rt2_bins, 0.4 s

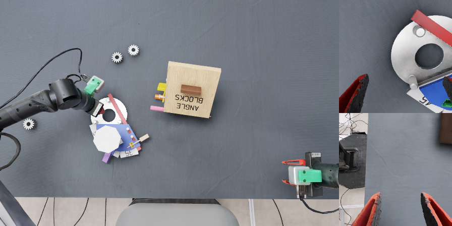R 195 -313 262, 2 56 -83, 100 -3 0, 40. L 415 278 91, 2 -1 -100, -52 -86 0, 80. Camera 279 0 995, 11 1 -99, -2 -100 -1

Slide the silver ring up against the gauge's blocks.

0 128 128 128 128 128 128 151 128 130 146 128 129 128 47
